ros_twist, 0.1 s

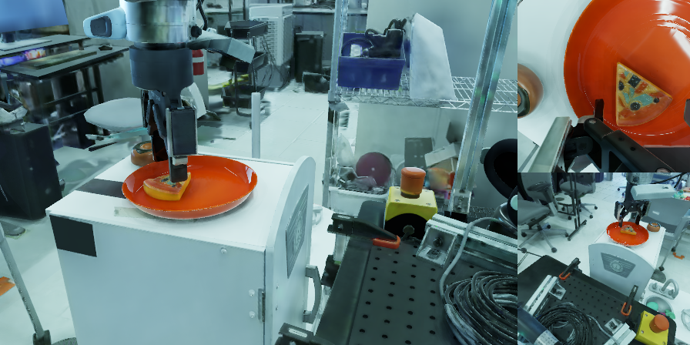R 567 12 37, 1 2 -100, -77 63 0, 78. Camera 242 476 278, 35 -84 -41, -92 -38 0

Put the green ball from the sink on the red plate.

twist: {linear: {x: -0.010, y: -0.141, z: 0.067}, angular: {x: 0.22, y: -0.05, z: -0.02}}
gripper: {position: 0.078}
